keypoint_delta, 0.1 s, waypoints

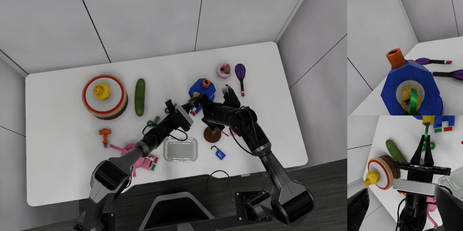R 86 956 289, -49 78 39, 53 61 -59, 77. L 61 1133 359, 62 35 71, 55 45 -70, 6. Camera 1257, 0 96 27, 100 0 0

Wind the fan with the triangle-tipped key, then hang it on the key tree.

R500501501498498501505502496 L496503501485504512509493496
